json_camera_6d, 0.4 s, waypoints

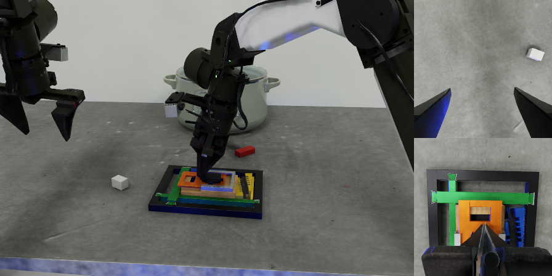R -10 61 735, -26 89 38, 14 -36 92, 0. L -278 -11 697, 2 80 59, 97 14 -22, 77. Camera 368, 0 -93 -37
{"right": {"position": [-0.010, 0.061, 0.735], "rotation": [-0.956, -0.292, 0.029, 0.138, -0.360, 0.923], "gripper": 0.000}, "left": {"position": [-0.278, -0.011, 0.697], "rotation": [0.258, -0.579, 0.773, 0.966, 0.136, -0.221], "gripper": 0.077}}

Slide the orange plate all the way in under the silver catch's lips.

{"right": {"position": [0.001, 0.063, 0.734], "rotation": [-0.956, -0.290, 0.033, 0.140, -0.356, 0.924], "gripper": 0.000}, "left": {"position": [-0.277, -0.011, 0.696], "rotation": [0.254, -0.580, 0.774, 0.967, 0.136, -0.215], "gripper": 0.076}}
